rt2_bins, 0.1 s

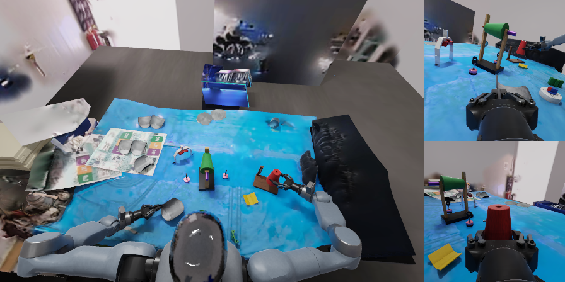R 553 -414 141, 59 75 -30, 79 -61 3, 67. L 337 268 75, 52 -80 -29, -78 -58 21, 8. Camera -56 -20 1242, 62 1 -79, 6 -100 3

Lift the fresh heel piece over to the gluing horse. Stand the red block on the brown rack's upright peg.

0 129 126 128 130 128 126 127 128 128 128 128 128 128 255
